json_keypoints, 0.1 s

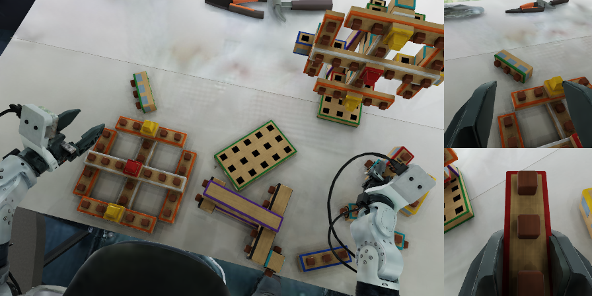R 374 -310 56, 84 -30 -44, -44 -85 -27, 31. L 300 276 144, 90 -30 -31, -31 -95 1, 56. Camera 90 -33 687, 37 9 -92, 24 -97 0
{"right": {"points": [273.0, -273.8, 109.7, 385.7, -287.8, 63.3, 362.9, -331.7, 49.5]}, "left": {"points": [192.3, 312.5, 180.9, 288.6, 240.3, 144.2, 312.3, 312.2, 143.1]}}

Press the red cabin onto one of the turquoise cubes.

{"right": {"points": [275.6, -270.4, 107.4, 380.7, -297.3, 55.2, 371.9, -314.4, 50.1]}, "left": {"points": [192.4, 312.4, 181.1, 288.7, 240.4, 144.4, 312.3, 312.0, 143.3]}}
